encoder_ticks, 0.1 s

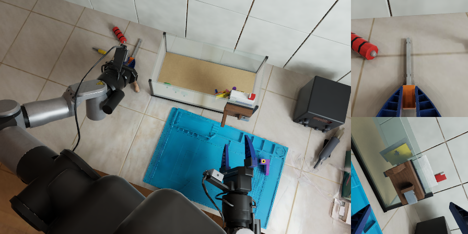R joints -2 -43 45 -123 -124 -20 104, 385 -29 119, 80 59 -13, 34 -26 90, 102. L joints 7 68 -22 -107 -9 40 5, 416 474 7, 77 27 -57, 32 -95 -1, 15. Camera 127 12 1055, 21 17 -96, 64 -77 0
2021,1564,2559,651,639,1822,3233,102,2122,2819,1801,833,1947,2501,2110,15

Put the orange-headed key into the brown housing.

2022,1564,2558,652,640,1824,3234,102,2137,2856,1816,794,1979,2521,2107,0
